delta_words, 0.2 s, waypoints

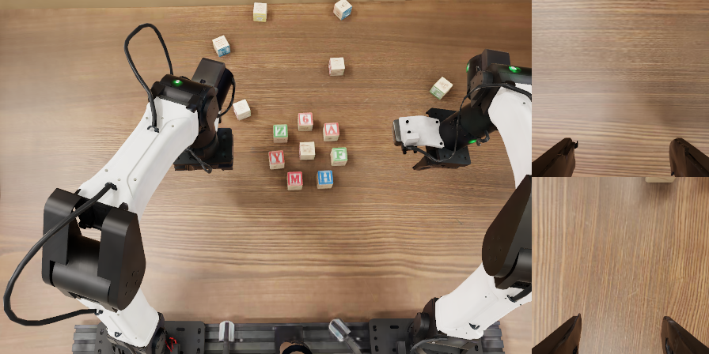R 277 789 307, -34 94 -3, -5 1 100, 46. L -120 790 291, -1 100 0, 100 1 3, 52. Camera 895, -1 95 32, 100 1 0

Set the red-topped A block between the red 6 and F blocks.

done
